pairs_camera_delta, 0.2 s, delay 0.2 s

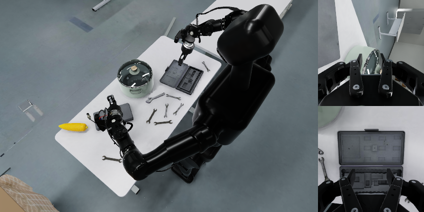R 157 -304 1274, -15 42 89, 48 -76 44, 65. L -261 -35 1066, -26 -51 82, -23 -79 -56, 42. Camera 1113, -1 -50 -86

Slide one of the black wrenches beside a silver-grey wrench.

R: position x=+0 y=+0 z=+0 rotation rx=-0.1 ry=+0.0 rz=+0.0 grip=+1 | L: position x=+40 y=+42 z=+12 rotation rx=-15.3 ry=+6.3 rz=+1.9 grip=-1
